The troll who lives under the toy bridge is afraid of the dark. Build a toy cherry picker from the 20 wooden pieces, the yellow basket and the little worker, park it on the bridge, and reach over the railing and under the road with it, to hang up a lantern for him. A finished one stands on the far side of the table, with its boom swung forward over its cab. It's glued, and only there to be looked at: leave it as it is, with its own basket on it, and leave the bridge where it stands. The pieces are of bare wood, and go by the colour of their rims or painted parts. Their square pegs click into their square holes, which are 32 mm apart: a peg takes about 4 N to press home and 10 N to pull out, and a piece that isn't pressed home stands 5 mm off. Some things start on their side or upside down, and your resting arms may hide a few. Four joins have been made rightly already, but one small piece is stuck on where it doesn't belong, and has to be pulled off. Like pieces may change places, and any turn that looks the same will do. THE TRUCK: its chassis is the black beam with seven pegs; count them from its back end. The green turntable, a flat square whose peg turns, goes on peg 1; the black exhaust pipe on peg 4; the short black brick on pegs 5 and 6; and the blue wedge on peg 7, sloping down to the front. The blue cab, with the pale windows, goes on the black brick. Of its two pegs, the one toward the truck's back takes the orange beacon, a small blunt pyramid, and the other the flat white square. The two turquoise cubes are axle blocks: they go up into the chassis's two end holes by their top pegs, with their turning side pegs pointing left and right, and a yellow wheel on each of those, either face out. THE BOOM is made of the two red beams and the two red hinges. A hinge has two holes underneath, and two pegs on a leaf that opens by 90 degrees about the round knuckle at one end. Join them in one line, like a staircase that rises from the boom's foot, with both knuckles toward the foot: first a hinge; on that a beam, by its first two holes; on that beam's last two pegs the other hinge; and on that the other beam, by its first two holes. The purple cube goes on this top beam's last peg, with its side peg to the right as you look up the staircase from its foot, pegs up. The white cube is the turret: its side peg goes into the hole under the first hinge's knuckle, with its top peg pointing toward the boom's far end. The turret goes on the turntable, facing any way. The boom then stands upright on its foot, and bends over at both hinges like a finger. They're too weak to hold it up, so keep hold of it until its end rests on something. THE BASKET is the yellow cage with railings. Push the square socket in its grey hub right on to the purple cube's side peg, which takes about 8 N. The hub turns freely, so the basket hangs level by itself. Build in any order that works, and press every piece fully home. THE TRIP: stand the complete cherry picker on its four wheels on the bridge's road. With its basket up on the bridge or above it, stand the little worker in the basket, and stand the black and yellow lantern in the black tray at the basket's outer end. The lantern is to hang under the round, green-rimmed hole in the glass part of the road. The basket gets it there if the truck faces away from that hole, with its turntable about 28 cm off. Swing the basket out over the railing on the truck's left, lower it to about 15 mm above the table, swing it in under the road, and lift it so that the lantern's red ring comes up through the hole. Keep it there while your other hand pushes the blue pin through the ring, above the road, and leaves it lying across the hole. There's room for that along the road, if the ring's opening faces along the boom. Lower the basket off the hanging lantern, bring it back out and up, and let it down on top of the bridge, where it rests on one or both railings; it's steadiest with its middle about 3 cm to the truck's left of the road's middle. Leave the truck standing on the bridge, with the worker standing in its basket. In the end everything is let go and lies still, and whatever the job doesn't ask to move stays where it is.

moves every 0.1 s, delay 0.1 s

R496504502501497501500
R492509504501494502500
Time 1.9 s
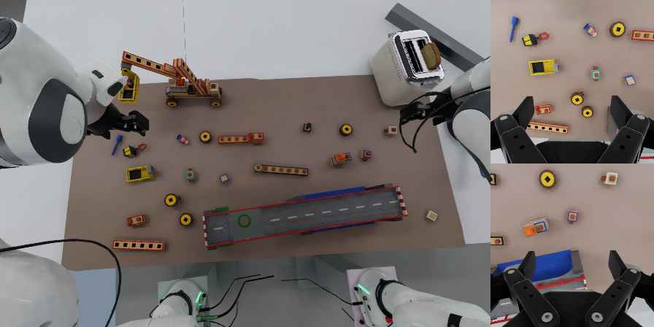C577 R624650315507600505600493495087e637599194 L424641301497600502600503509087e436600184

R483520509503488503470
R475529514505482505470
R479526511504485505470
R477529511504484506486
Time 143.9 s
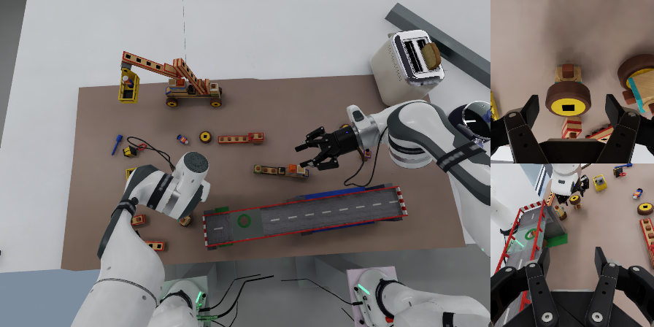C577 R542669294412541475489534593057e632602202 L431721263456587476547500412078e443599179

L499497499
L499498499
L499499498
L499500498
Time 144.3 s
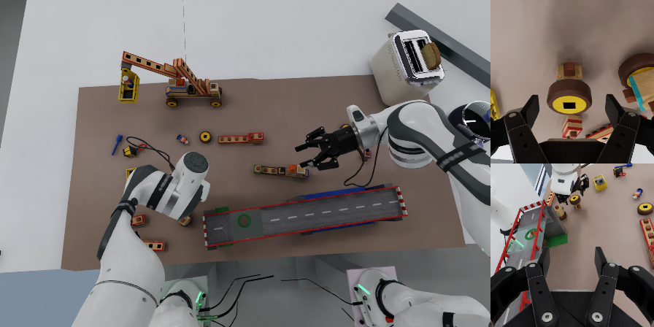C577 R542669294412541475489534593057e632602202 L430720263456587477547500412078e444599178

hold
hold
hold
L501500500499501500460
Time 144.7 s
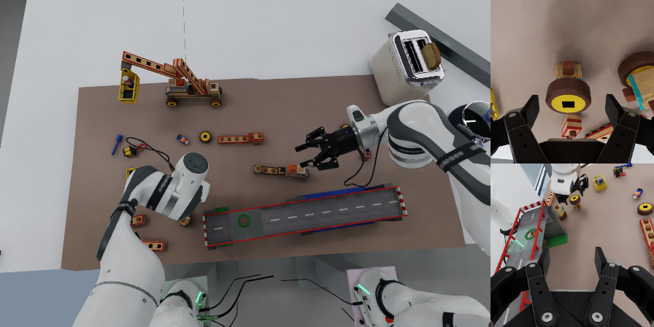C577 R542669294412541475489534593057e632602202 L430720263456587477547500412078e444599178

L501500500499501500460
L501500500499500500460
L500500500499500500460
L500500500499500500460
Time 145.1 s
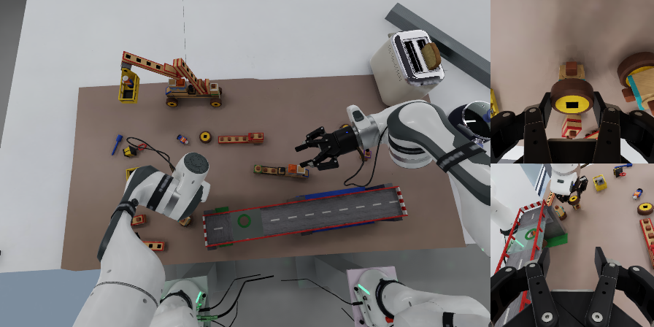C577 R542669294412541475489534593057e632602202 L430720263456587477547500412051e444599178

L500500500499500500460
L500500500499500500460
hold
hold
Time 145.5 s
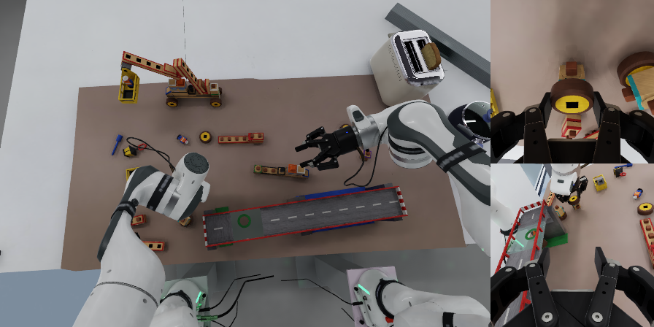C577 R542669294412541475489534593057e632602202 L430720263456587477547500412051e444599178

hold
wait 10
R496496500 L500496500
R492492499 L500490500
R483483497 L502476501
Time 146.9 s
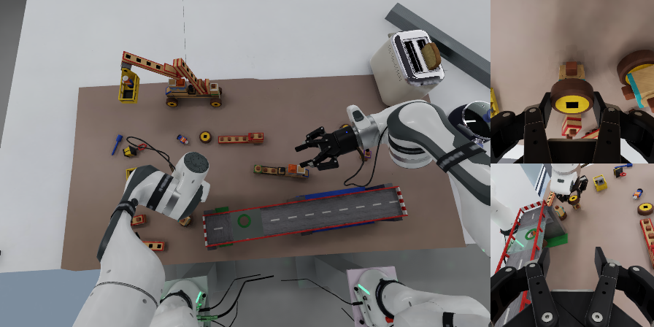C577 R542668294412541475489534593057e632602202 L430720263455586476547500412051e444599178

R475475496 L504464501501500498490
R470469495 L515455503502500493490
R467466495 L526450503502500488490
R473473496 L536453503503500484490
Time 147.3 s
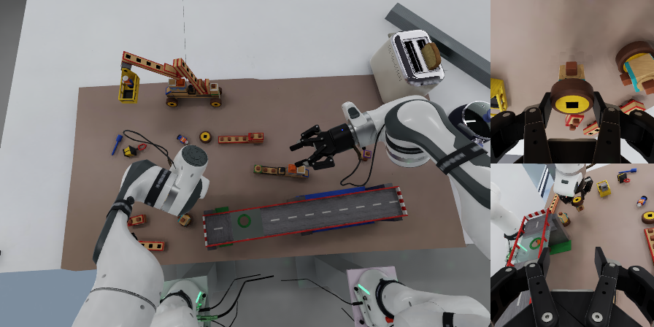C577 R537663293412540473487535593057e632602202 L431714265456586475546498411051e444599177

R480480498 L541459504503500482490
R486487499 L541467504503500482490
R492492500501503500500 L542471505503500481490
R495495500501503500500 L543473506503500480490
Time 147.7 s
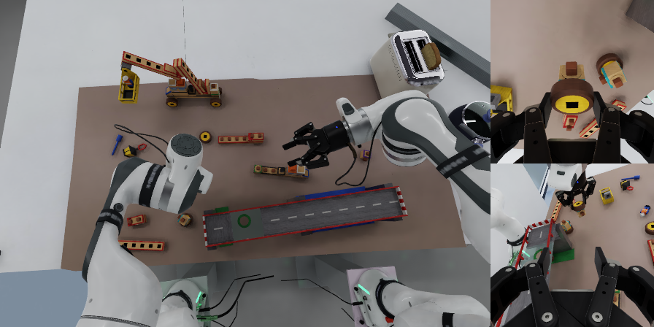C577 R530656292413540472486535593057e630602202 L443701268471593477544492411051e446598172

R496497500501503500500 L542473507503500480490
R496497500501503500500 L542472507503500480490
R496497500501503500500 L543471507503501479490
R496497500 L543471507502501480490
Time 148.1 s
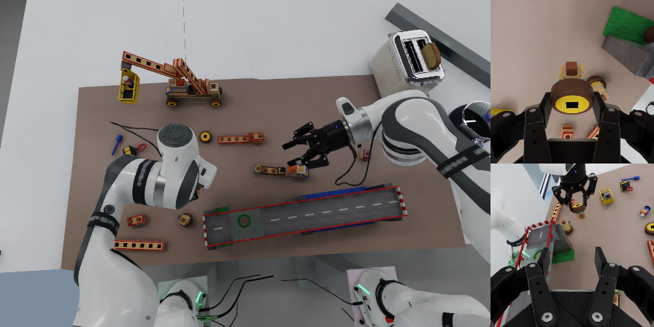C577 R530656292413540473487535593057e630602201 L454694272488597479541485410051e446598171

R496497498 L543471508502500480490
R498496498 L544471509502500479490
R500496497 L544473510502500479490
R502498498 L544473512502500479490
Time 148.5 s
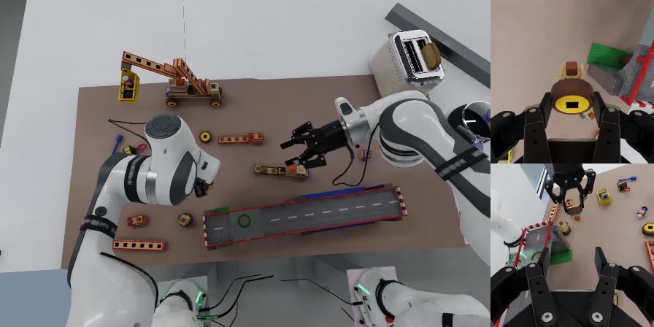C577 R528656292413541474488534593057e630601201 L466686274506598480536479409051e445598171

R503500498 L545473513501501478490
R502502498 L545474514501501479490
R501502498 L546474515501501478490
L547474516501501478490
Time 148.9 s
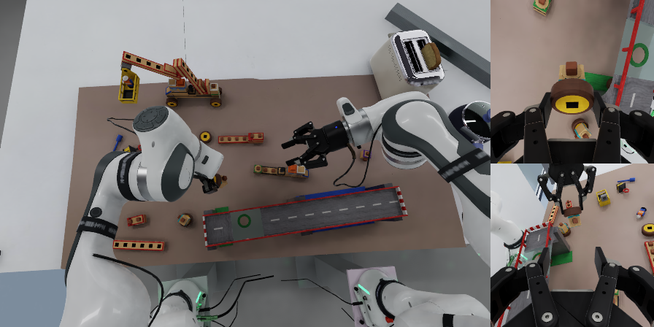C577 R529655292412540475489534593057e630601200 L477679276521596482531476408051e445598171

L545475516500500478490
L545474516500500478490
L545473517500501478490
L544473517501501479490
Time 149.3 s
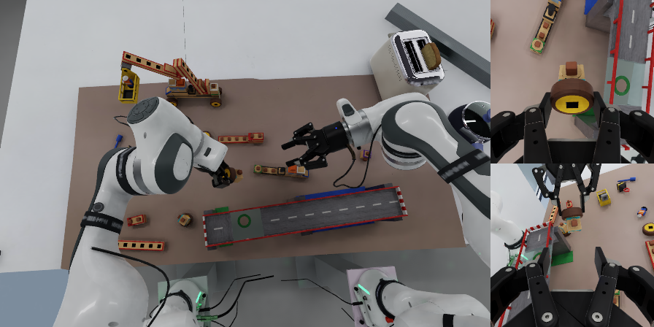C577 R529655292412540475489535593057e630601200 L490671280540590482524471407051e443598175

L541474516501501480490
L536476514501500482490
L531479513500500484490
L526482511500500486490
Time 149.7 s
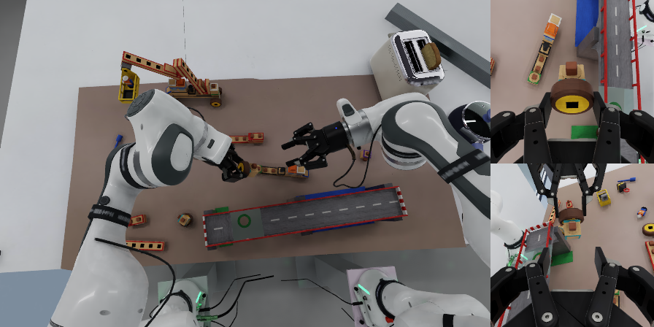C577 R529655292412540475489534593057e630601200 L500665283552583482518468407051e443599178

L522485510500499488490
L518487509500499490490
L515488508500499491490
L515489508501499491490
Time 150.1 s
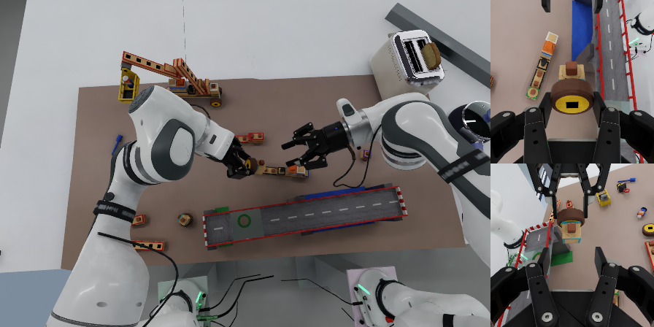C577 R529655292412540475489534593057e630601200 L506662285559578481514467407051e442599181

L515489508501499491490
L514489507500499491490
L514489508500499491490
L512490508500499492490
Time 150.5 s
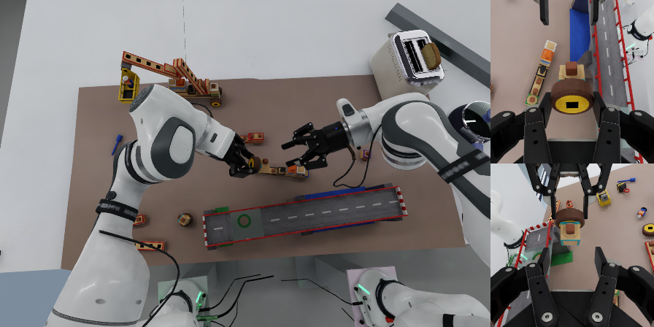C577 R529655292412540475489534593057e630601200 L508660286562576481512467407051e442599182

L510492507500499493490
L508493506500498494490
L507494505500498495490
L506493505500498495490
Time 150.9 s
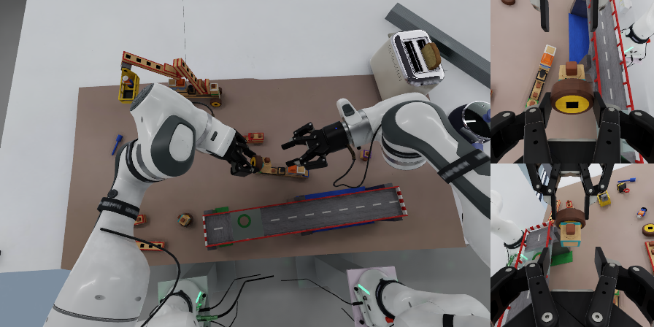C577 R529655292412540475489534593057e630601200 L510660286564575481511466407051e442600182

L506493505500498495490
L505495504501499496490
L503498504
L502500503
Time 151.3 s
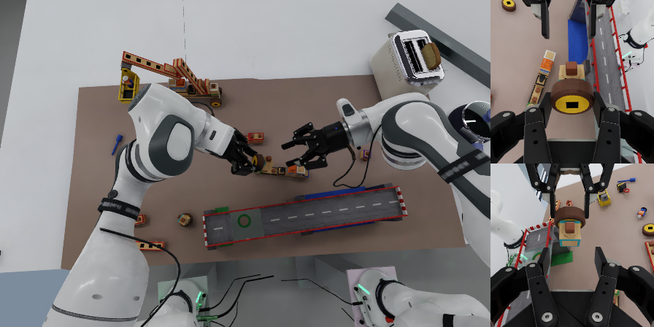C577 R529655292412540475489534593057e630601200 L511658287567572481511466407051e442600183

L501500503
L501501502
hold
hold
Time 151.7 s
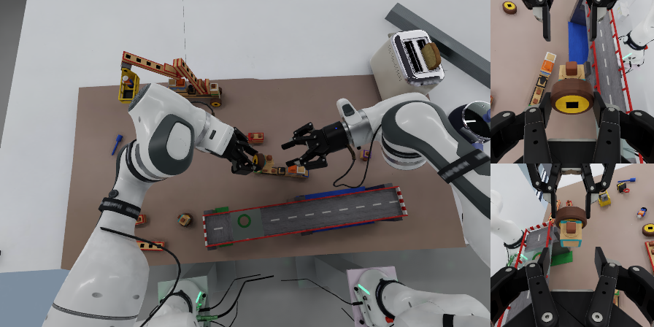C577 R529655292412540475489534593057e630601200 L511658287567572482511466407051e442600183

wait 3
R497501499
R494503497
R487506494500499501500
R480510492
R481510492
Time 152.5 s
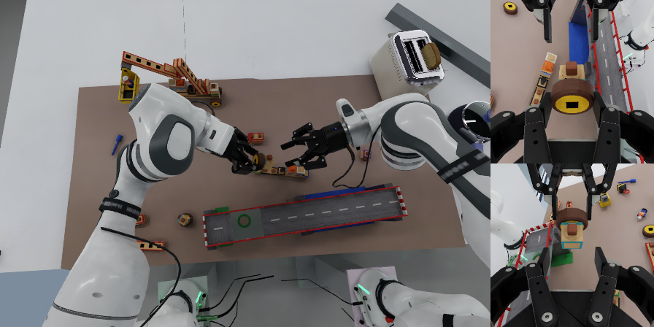C577 R527655291412540475489534593057e630601200 L511658288567572482511466406051e442600183

R481512493
R482512495
R483511496
R485510497
